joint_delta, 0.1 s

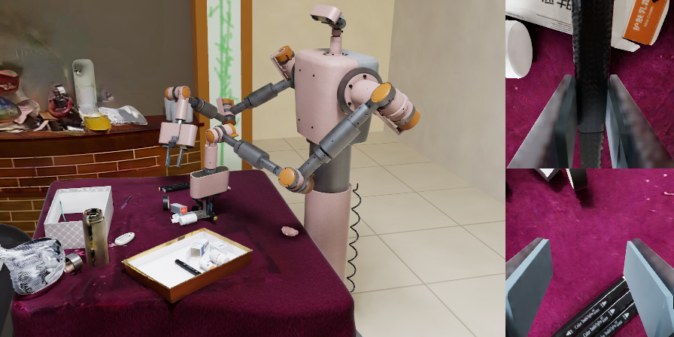R joints 144 -61 -118 -85 62 96 -25, 544 -271 137, 29 39 -88, 82 -58 1, 40. L joints -130 -104 152 -72 -31 95 7, 480 -2 41, 4 -13 -99, -96 -28 0, 14. Camera 945 1739 857, -32 -88 -34, -94 34 0

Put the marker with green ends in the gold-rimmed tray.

R500500500500500500500501 L468518473470472548500496
